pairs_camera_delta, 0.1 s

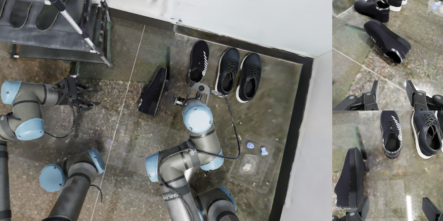R 102 -31 807, 7 -18 98, 94 33 -1, 87. L -309 -56 856, 63 1 78, 26 94 -22, 50. Camera 1079, 0 -10 -100

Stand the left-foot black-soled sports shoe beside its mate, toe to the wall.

R: position x=+9 y=+8 z=-8 rotation rx=+0.8 ry=+0.3 rz=+0.0 grip=+1 | L: position x=+5 y=+2 z=+8 rotation rx=+0.4 ry=+1.4 rz=+2.4 grip=-1
